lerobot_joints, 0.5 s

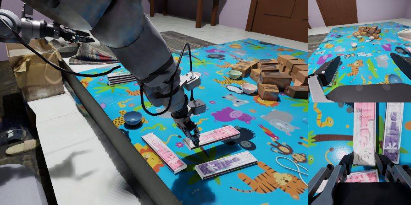R joints -4 44 -70 77 115 -13 35, 558 -277 66, 41 -3 -91, -13 -99 -3, 48. L joints 100 -65 -26 -126 -19 7 -8, 421 205 320, 95 -15 -28, -15 -99 0, 100. Camera 149 -686 530, 47 73 -49, 84 -54 0
{"right_j1.pos": -3.8, "right_j2.pos": 43.5, "right_j3.pos": -69.6, "right_j4.pos": 77.1, "right_j5.pos": 115.2, "right_j6.pos": -13.0, "right_j7.pos": 35.2, "right_grip.pos": 48, "left_j1.pos": 100.2, "left_j2.pos": -64.8, "left_j3.pos": -26.0, "left_j4.pos": -126.4, "left_j5.pos": -18.7, "left_j6.pos": 7.4, "left_j7.pos": -7.8, "left_grip.pos": 100}

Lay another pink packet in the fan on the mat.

{"right_j1.pos": -5.3, "right_j2.pos": 57.9, "right_j3.pos": -64.1, "right_j4.pos": 72.7, "right_j5.pos": 115.0, "right_j6.pos": -14.1, "right_j7.pos": 41.2, "right_grip.pos": 4, "left_j1.pos": 100.2, "left_j2.pos": -64.8, "left_j3.pos": -26.0, "left_j4.pos": -126.4, "left_j5.pos": -18.7, "left_j6.pos": 7.4, "left_j7.pos": -7.8, "left_grip.pos": 100}
